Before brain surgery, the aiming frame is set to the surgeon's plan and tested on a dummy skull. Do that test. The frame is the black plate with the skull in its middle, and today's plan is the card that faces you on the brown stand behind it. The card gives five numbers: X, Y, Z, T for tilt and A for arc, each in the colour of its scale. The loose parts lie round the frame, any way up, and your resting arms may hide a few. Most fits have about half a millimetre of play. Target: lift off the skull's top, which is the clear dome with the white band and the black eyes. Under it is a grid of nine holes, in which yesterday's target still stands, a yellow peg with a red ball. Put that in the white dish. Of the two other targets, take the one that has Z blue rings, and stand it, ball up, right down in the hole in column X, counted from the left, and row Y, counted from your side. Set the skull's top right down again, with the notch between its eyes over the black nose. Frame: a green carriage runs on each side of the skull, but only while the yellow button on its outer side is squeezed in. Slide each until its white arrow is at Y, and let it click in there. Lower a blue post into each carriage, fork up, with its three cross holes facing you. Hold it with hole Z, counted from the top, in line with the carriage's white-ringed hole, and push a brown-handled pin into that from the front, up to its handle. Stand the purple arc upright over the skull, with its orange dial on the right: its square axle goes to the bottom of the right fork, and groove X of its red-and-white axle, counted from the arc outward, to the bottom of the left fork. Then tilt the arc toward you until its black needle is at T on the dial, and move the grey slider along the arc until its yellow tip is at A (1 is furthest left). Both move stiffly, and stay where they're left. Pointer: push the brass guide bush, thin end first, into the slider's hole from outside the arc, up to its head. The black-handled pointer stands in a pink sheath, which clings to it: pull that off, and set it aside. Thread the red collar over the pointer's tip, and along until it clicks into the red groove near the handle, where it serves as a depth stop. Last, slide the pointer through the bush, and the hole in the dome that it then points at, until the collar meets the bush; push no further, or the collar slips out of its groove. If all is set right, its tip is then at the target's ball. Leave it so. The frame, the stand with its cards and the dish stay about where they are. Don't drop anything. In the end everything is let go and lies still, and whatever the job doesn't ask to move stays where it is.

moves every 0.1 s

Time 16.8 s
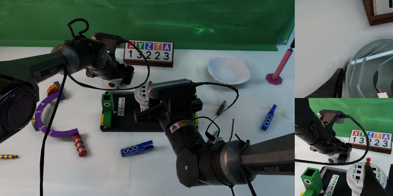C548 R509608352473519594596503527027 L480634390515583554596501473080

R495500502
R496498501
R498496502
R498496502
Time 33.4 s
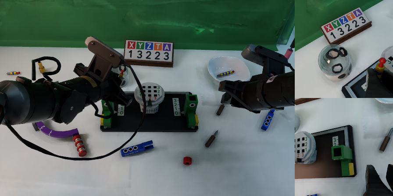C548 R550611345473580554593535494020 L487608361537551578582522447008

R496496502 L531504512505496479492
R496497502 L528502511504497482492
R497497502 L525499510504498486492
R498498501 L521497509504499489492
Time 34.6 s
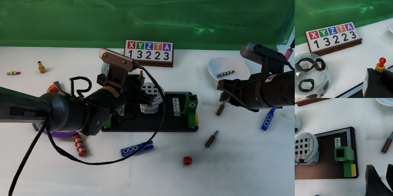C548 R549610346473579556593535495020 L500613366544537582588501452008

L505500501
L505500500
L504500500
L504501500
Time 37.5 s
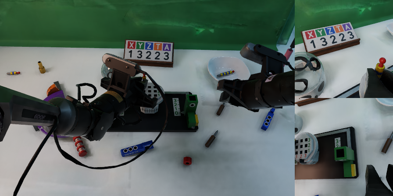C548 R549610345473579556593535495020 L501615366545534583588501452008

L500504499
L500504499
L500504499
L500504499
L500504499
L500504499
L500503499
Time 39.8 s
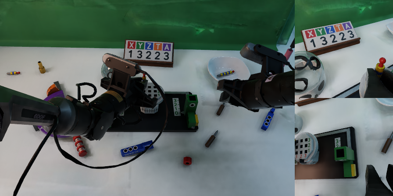C548 R549610345473579556593535495020 L501615366545535582588501452008

L500490500
L500490500
L500492499
L500493499
L500494499
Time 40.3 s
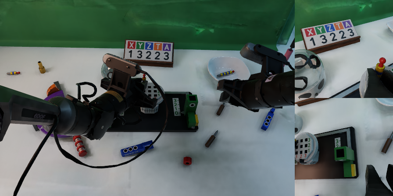C548 R549610346473579556593535495020 L501616366545536582588501452008

L500494499
L500493499
L500492499
L500491499
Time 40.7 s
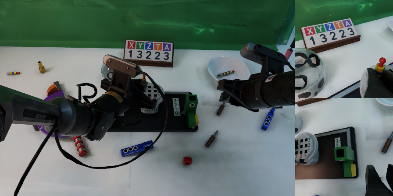C548 R549610346473579556593535495020 L501617366545536582588501452008

L500491499
L500492499
L500493499
L500493499
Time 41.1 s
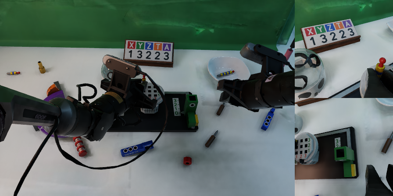C548 R549610346473579556593535495020 L501616366545536582588501452008

L500494499
L500494499
L500494500
L500495500
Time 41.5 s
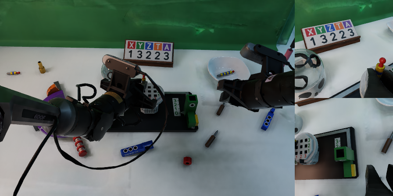C548 R549610346473579556593535495020 L501616366545536582588501452008

L500495500
L500496500
L500498500
hold
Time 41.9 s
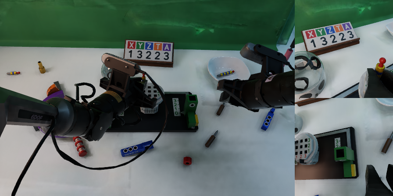C548 R549610346473579556593535495020 L501614365545535582588501452008

L501501502
L500501502
L500501502
L500501502
L500501502
L500501502
L500502502
L500502501
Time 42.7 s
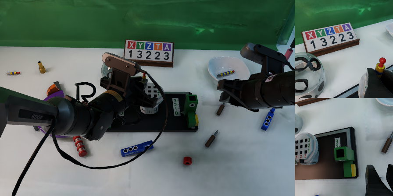C548 R549610346473579556593535495020 L501614365545534582588501452008

L499502501
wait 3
L499501500
L499502500
L499503500
L499504500
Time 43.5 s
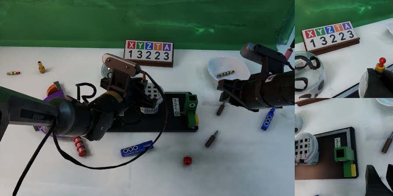C548 R549610346473579556593535495020 L501615366545535582588501452008

L500504500
L500504500
L500503500
hold
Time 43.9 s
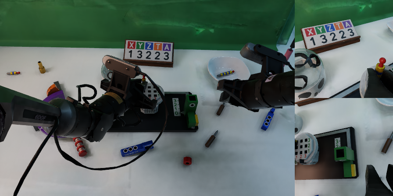C548 R549610346473579556593535495020 L501616366545535582588501452008

hold
hold
hold
L500502500
L500505500
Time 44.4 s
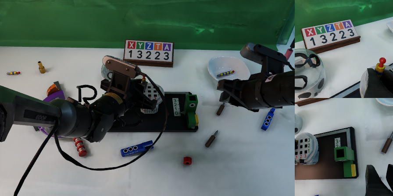C548 R549610346473579556593535495020 L501617366545535582588501452008

L499506500501500499492
L499505500
L499504500
L500503500
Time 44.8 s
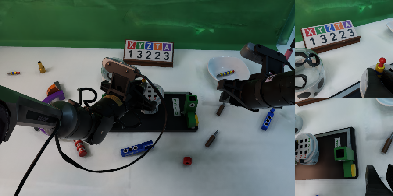C548 R549610346473579556593535495020 L501617366545533583588501452008

L500503500
L500503500
L500502500
hold
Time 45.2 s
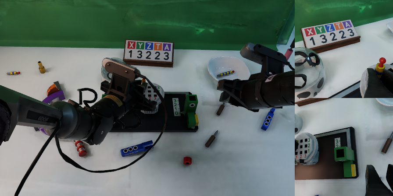C548 R549610346473579556593535495020 L501617366545533583588500452008

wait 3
L500501500500500500514
L500502500499500500511
L500501500499500501507
L500497500
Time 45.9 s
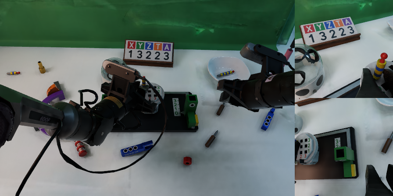C548 R549610346473579556593535495020 L501619366545534582588500452018

L500496500
L499496500
L495493492
L492490485
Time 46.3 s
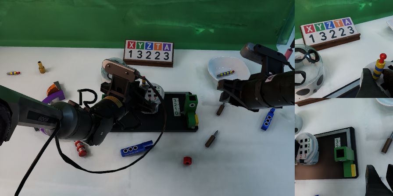C548 R549610346473579556593535495020 L501618365545535582588500452018

L488489478
L487489475
L477483480501498499500
L469476485501496499500
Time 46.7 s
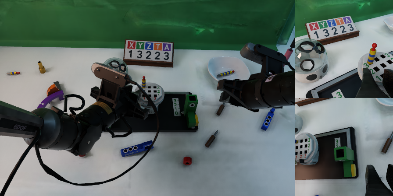C548 R549610346473579556593535495020 L495614358544536582588500452018

L461467494497494500540
L456463500492492502540
L465469509486493504540
L476475517483494505540
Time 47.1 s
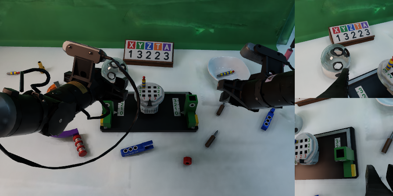C548 R549610346473579556593535495020 L482603360536544582592499460074

L486484525481495506532
L491492528479495508515
L493506530478494508500
L495521530477495509500
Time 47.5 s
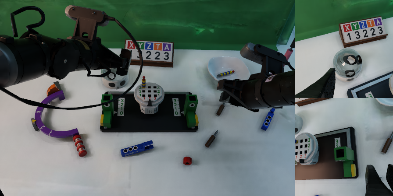C548 R549610346473579556593535495020 L480598371527562573594499466098

L495535526479495507500
L495541522483496506500
L495541519486497505500
L497529512491498503500
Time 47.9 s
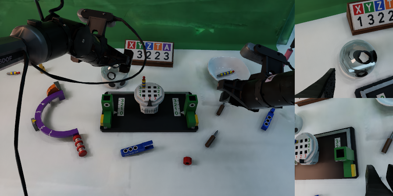C548 R549610346473579556593535495020 L479610378520576561595499470098

L497524509494498502500
L498521507496498502500
L498521507496498502500
L497519505496499501500
